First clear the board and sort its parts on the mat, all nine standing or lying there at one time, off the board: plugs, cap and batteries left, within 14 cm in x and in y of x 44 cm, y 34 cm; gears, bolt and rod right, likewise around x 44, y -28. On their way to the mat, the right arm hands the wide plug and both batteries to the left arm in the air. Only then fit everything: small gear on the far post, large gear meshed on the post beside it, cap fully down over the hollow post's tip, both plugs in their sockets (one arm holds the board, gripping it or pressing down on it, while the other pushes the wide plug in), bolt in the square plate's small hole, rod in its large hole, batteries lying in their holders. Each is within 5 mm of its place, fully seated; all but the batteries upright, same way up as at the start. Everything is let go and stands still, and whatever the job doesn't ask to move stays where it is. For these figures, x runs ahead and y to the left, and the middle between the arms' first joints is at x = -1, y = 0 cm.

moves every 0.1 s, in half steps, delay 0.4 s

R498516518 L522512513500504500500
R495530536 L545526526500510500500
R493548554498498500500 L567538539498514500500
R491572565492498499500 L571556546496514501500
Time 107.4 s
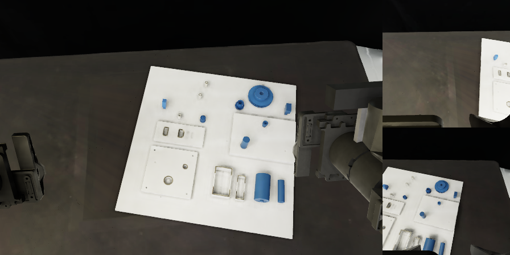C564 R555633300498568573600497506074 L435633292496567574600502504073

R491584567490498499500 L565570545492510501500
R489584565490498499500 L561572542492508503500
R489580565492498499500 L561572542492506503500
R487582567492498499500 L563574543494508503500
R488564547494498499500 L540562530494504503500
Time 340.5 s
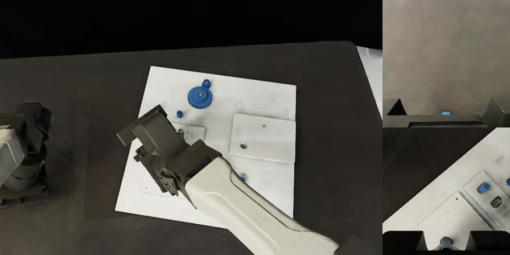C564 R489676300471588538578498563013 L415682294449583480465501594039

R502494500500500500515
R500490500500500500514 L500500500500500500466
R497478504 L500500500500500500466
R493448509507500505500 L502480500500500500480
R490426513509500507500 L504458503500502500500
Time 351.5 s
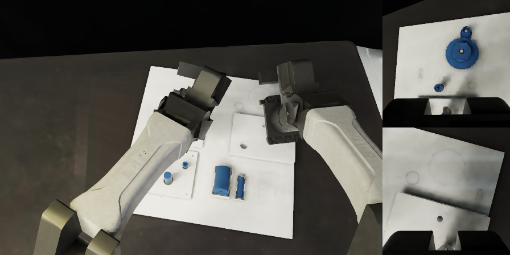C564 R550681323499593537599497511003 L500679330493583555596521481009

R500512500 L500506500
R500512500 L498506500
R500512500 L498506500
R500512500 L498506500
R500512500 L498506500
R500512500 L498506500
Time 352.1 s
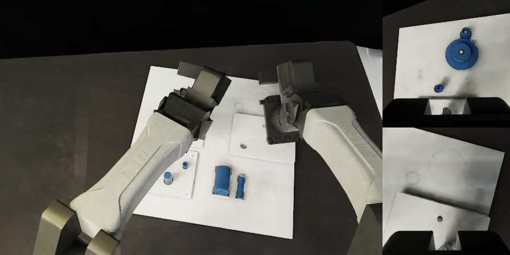C564 R550681323499593537599497511003 L500679330493583556596520481009

R500512500 L498506500
R500512500 L502506498
R500514500 L504504499
R500512500 L506504499
R500512500 L508504499
R500514500 L510502499
R500512500 L512502498
R500512500 L514504498
R500512500 L512504500
R500512500 L510506499
R500512500 L510508499
R500512500 L510508499
R500512500 L510510501
R500512500 L508510501
R500512500 L508510501
R500514500 L510510499
R498514500 L510510499
R500512500 L508510501
R500512500 L506510499
R500512500 L504508497
R500512500 L503504494
R500512500 L503500494
R500512500 L503500494
R500512500 L503500494
R500512500 L503500494
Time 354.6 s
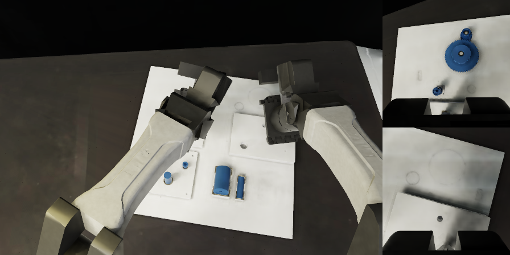C564 R550681323499593537599497511003 L500680331493583556596520483009

R500512500 L503500494
R500514500 L503500494
R500512500 L503500494
R500512500 L503500496
R500512500 L503500496
R500514500 L503500496
R500514500 L501502496499500496491
R500512500 L499504496497500490491
R500512500 L499506496498500484491
R500512500 L495508495499500480491
R500512500 L495510495497500475491
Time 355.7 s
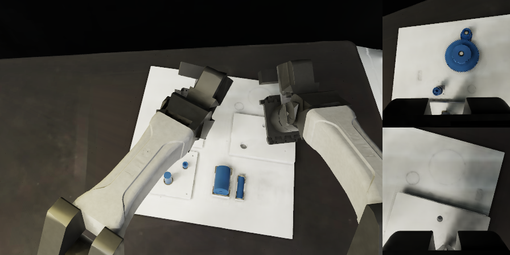C564 R550681323499593537599497511003 L500680331492583556596521483009

R498514500 L493512495494500471491
R500512500 L495516495494500471491
R500512500 L495516493494502469491
R500512500 L497512494493502475491
R500512500 L497506494494500481491
R500512500 L495504493496500487491
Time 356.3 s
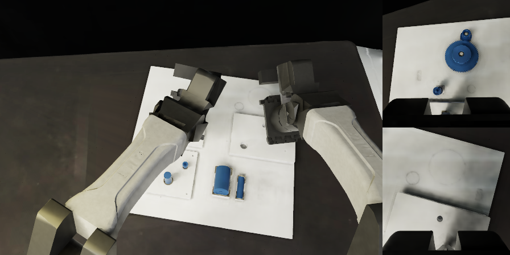C564 R550681323499593537599497511003 L500680331499582557598513483009

R500512500 L495504493495500489491
R500512500 L495504493495500491491
R500512500 L495504493495500491491
R500512500 L495504493495500491491
R500512500 L495504493497500492491
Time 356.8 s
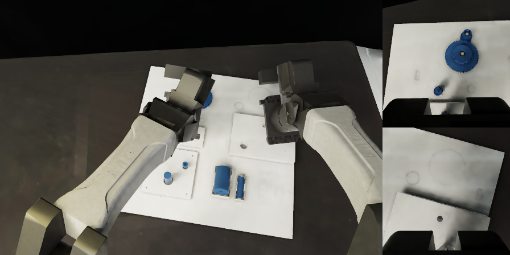C564 R550681323499593537599497511003 L500681331504583556598507483009

R500512500 L495504493497500496491
R500512500 L497504494
R500512500 L497504494
R500512500 L497504496
R500512500 L497502496
R500512500 L495504495
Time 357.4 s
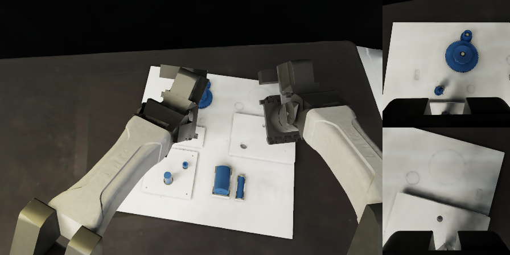C564 R550681323499593537599497511003 L500681331508583556599502483009

R500512500 L497502496
R500512500 L497502496
R500512500 L497504496
R498512500 L497502496
R500512500 L498500498
R500512500 L500498502
R500512500
R500512500 L500496502
R500512500 L500494502498500502515
R500512500 L500494502498500502515
R500514500 L500490502500500502514
R500512500 L502482516508500501500
R500494500 L506454531514498500500
